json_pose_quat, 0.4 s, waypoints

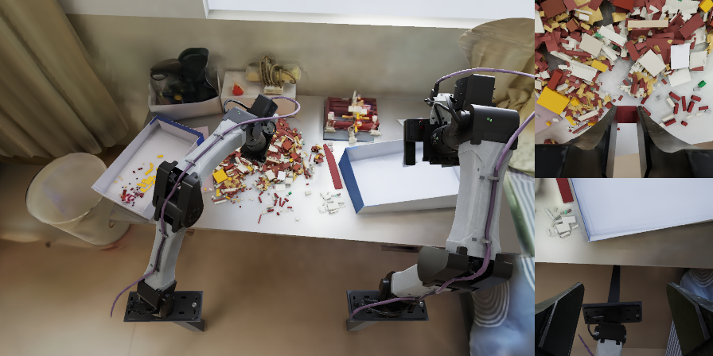R 274 -361 311, 47 -3 -88, -4 -100 1, 87. L 418 50 109, 34 -12 -93, -36 -93 -1, 19. Camera -152 -1 960, 51 2 -86, 0 -100 -2
{"right": {"position": [0.274, -0.361, 0.311], "rotation": [0.010, 0.970, -0.016, 0.242], "gripper": 0.087}, "left": {"position": [0.418, 0.050, 0.109], "rotation": [0.029, 0.966, -0.182, 0.183], "gripper": 0.019}}

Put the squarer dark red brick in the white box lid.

{"left": {"position": [0.466, 0.206, 0.132], "rotation": [0.002, 0.980, -0.030, 0.195], "gripper": 0.000}}
